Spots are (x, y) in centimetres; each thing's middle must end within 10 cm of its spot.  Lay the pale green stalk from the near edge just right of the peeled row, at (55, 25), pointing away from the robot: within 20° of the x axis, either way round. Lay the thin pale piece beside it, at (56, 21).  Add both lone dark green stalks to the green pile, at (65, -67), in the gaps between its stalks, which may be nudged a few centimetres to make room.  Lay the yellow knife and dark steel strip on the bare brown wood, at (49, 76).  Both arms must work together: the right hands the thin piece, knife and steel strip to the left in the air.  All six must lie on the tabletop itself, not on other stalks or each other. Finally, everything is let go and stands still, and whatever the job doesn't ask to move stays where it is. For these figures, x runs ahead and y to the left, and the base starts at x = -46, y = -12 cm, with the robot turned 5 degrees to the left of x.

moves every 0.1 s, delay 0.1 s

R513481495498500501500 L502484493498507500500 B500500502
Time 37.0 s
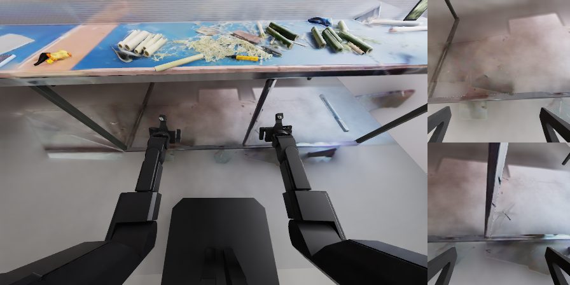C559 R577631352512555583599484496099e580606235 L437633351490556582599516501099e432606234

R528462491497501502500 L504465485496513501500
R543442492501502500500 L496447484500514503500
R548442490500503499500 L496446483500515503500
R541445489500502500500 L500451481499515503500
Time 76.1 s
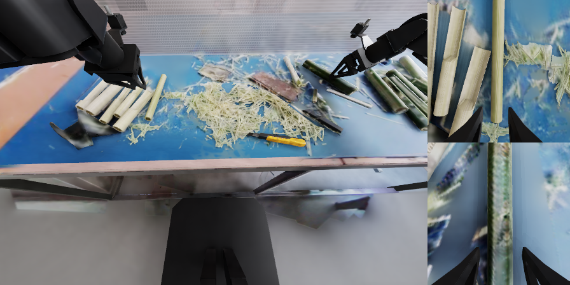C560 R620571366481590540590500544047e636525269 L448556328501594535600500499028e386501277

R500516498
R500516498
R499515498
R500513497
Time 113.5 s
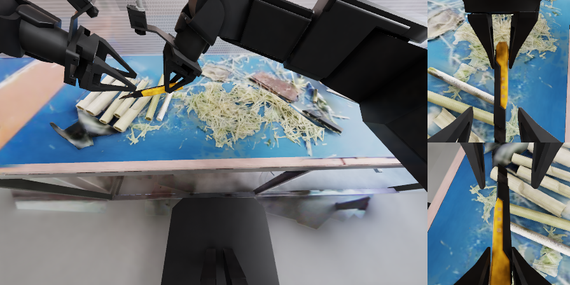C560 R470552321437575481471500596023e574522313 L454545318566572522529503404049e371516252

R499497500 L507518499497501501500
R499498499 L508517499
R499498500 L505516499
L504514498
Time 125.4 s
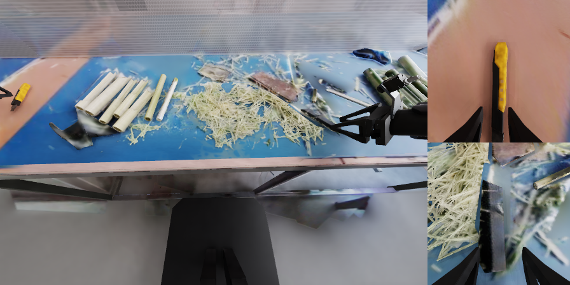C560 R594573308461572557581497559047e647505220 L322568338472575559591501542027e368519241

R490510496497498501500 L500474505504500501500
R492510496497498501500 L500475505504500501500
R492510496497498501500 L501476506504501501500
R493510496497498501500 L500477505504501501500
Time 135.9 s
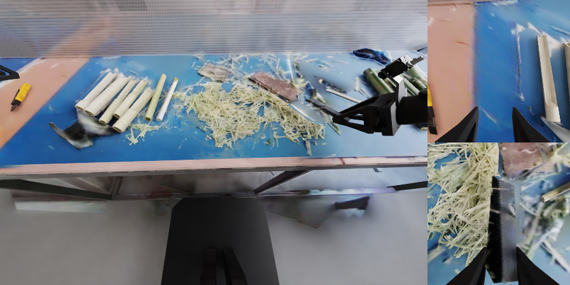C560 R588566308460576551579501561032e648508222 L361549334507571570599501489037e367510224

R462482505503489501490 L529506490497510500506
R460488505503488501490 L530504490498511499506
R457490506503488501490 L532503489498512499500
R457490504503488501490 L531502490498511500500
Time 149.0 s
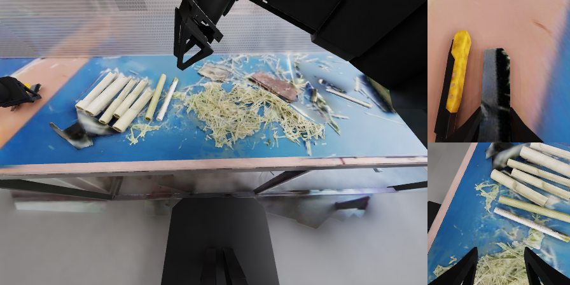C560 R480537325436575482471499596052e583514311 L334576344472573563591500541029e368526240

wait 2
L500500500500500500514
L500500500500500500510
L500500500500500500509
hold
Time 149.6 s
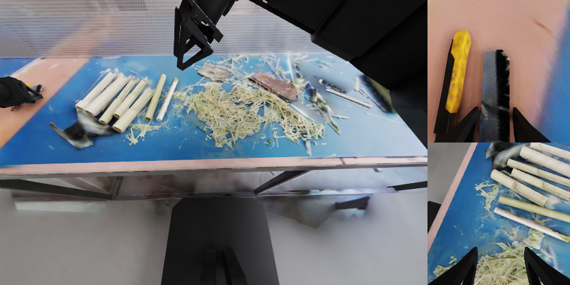C560 R480537325436575482471499596052e583514311 L334576344472573563591500541038e368526240

hold
hold
L500481500
L500462500
L499445502
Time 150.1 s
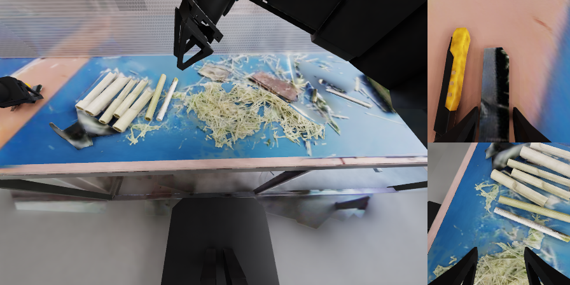C560 R480537325436575482471499596052e583514311 L334575343473575561591500541038e368526240

L497437501504500502500
L496455500504500502500
L497475501504500502500
L498490499
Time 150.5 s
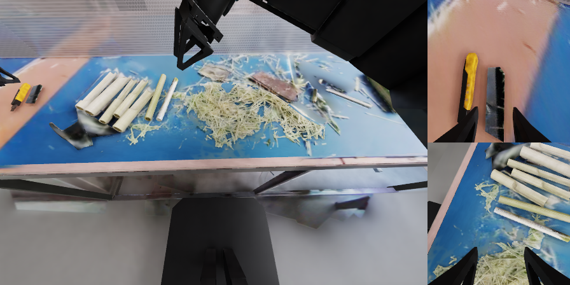C560 R480537325436575482471499596052e583514311 L334560344473574562591499541038e368523239

L499491499
L499491499
L499491499
L498492499
L497493499
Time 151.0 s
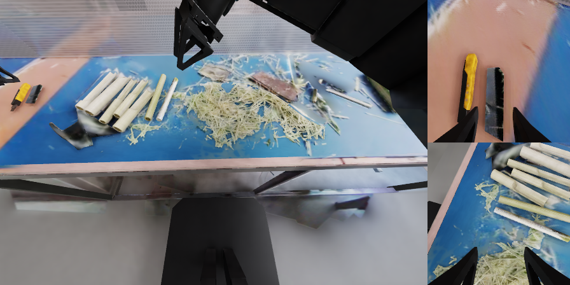C560 R480537325436575482471499596052e583514311 L334559344472573562591500541038e368523238

L499495500
L500498500
hold
hold
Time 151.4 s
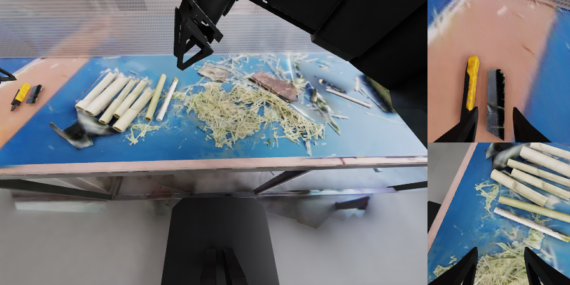C560 R480537325436575482471499596052e583514311 L334558344472573563591500541038e368522238

hold
hold
hold
hold
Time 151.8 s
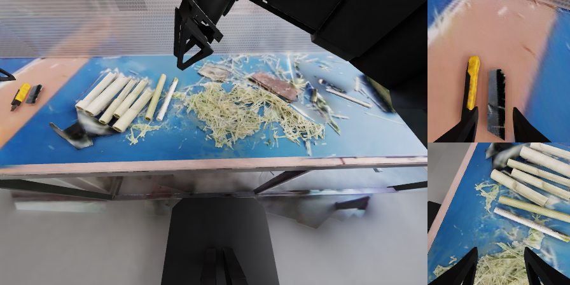C560 R480537325436575482471499596052e583514311 L334558343472573563591500541038e368522238

hold
hold
hold
hold
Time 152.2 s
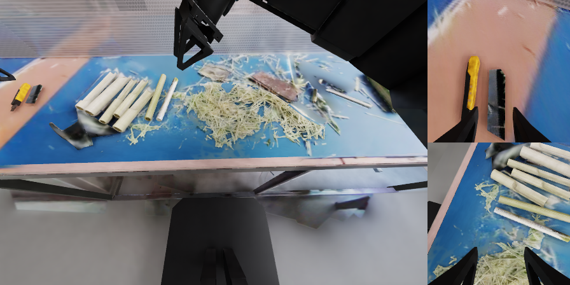C560 R480537325436575482471499596052e583514311 L334558343472573563591500541038e368522238

hold
hold
hold
hold
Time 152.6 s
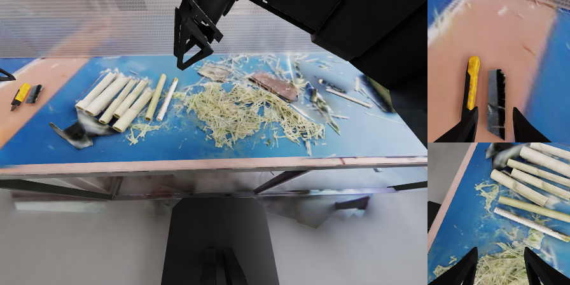C560 R480537325436575482471499596052e583514311 L334558343472573563591500541038e368522238

done
